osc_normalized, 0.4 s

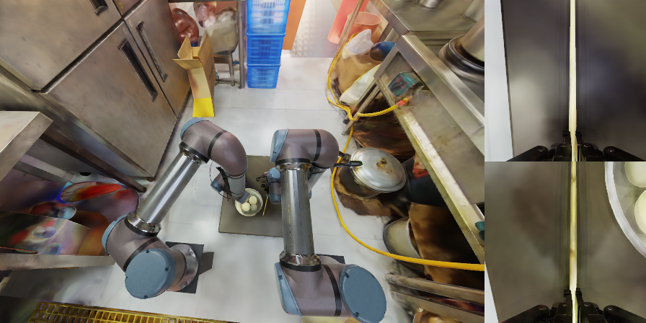R 456 -119 83, -1 1 -100, 24 97 0, 6. L 485 138 85, -4 0 -100, -8 -100 0, 7. Camera 73 13 1197, 49 6 -87, 7 -100 -3

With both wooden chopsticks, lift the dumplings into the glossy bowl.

[-0.001, -0.001, 0.005, 0.000, 0.000, 0.000, 0.99, -0.003, 0.000, 0.001, 0.000, 0.000, 0.000, 0.99]
